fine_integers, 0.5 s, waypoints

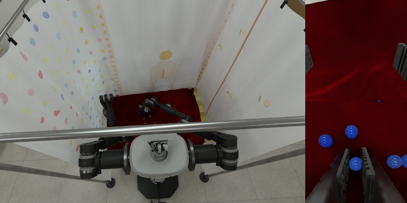R 564 138 17, 9 50 -86, 98 -18 0, 12. L 490 421 122, 1 0 -100, 100 -4 1, 80. Camera -165 23 1429, 51 -1 -86, -5 -100 -2
56378,13779,1693,-21070,-17581,-5677,1247,49041,42142,12203,22626,21651,148,8000

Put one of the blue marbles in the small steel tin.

56316,13494,2312,-21086,-17596,-5671,634,49177,42341,12231,22625,21666,162,8000
